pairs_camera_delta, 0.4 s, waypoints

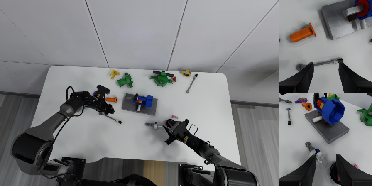R 150 170 865, -57 -33 75, 72 -65 26, 37. L -171 82 884, 34 28 90, 82 37 -43, 49. Camera 958, -1 -38 -92

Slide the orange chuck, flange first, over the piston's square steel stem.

R: position x=+0 y=+0 z=+0 rotation rx=+0.1 ry=-0.1 rz=+0.0 grip=+1 | L: position x=+5 y=-8 z=+13 rotation rx=+14.8 ry=+5.5 rz=+27.6 grip=+1
